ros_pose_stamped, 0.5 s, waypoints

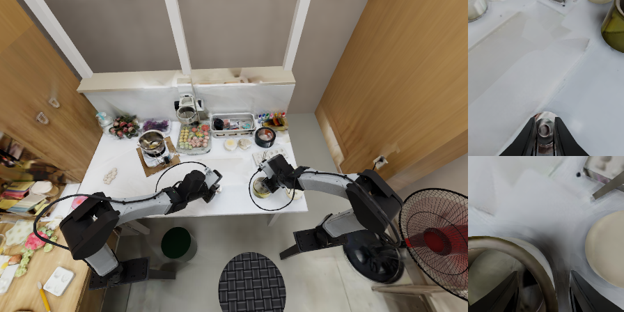R 272 -235 30, 39 25 -89, 54 -84 0, 42. L 276 2 67, 43 -62 -65, -82 -57 0, 16. Camera -90 -23 861, 54 -8 -84, -15 -99 0
right_pose: {position: {x: 0.2722, y: -0.2349, z: 0.0302}, orientation: {x: -0.931, y: -0.275, z: -0.229, w: 0.069}}
right_gripper: {position: 0.0420}
left_pose: {position: {x: 0.2756, y: 0.0016, z: 0.0670}, orientation: {x: 0.805, y: -0.421, z: 0.371, w: 0.193}}
left_gripper: {position: 0.0159}

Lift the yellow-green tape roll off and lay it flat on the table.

right_pose: {position: {x: 0.2555, y: -0.2410, z: 0.0907}, orientation: {x: -0.935, y: -0.280, z: -0.209, w: 0.065}}
right_gripper: {position: 0.0509}
left_pose: {position: {x: 0.2675, y: 0.0128, z: 0.0393}, orientation: {x: 0.818, y: -0.428, z: 0.340, w: 0.178}}
left_gripper: {position: 0.0118}
